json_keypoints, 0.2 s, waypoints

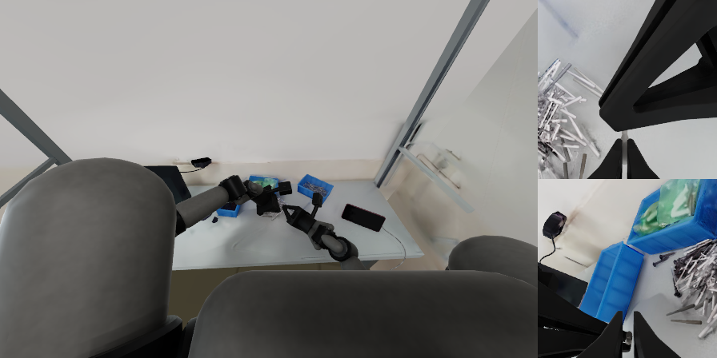R 464 -2 123, 76 61 -22, 21 -55 -81, 6. L 462 28 113, 5 -56 -82, -100 -8 0, 3. Base. Camera 65 59 686, 70 0 -71, 0 -100 0
{"right": {"points": [373.3, -75.5, 148.9, 461.5, 5.4, 133.1, 467.1, -9.0, 112.0]}, "left": {"points": [455.8, 96.1, 211.7, 450.6, 27.4, 112.9, 473.2, 29.3, 113.0]}, "base": [0.0, 0.0, 0.000]}

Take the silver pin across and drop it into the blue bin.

{"right": {"points": [373.7, -76.1, 148.5, 462.0, 3.6, 130.2, 466.4, -7.7, 113.7]}, "left": {"points": [455.9, 96.3, 211.3, 450.8, 27.6, 112.4, 473.2, 29.5, 112.5]}}
